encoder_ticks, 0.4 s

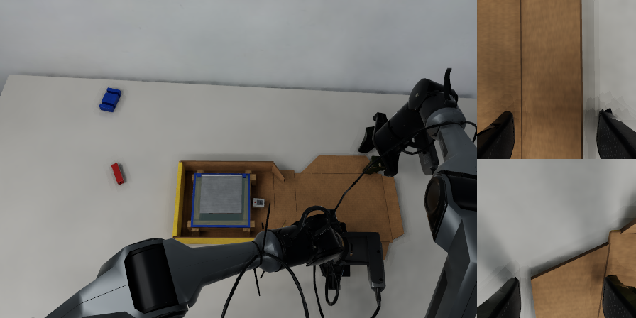R joints -6 132 -101 15 68 75, 441 -293 20, -6 25 -97, -100 -6 4, 49. L joints -65 138 -110 2 42 21, 228 -218 23, 17 -36 -92, -98 -5 -17, 50. Camera 14 -31 821, 45 3 -89, 6 -100 0
1982,3554,894,2220,2826,2897,49,1305,3614,801,2069,2523,2288,50

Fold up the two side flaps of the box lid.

1983,3560,907,2220,2804,2896,50,1305,3614,801,2069,2523,2288,50
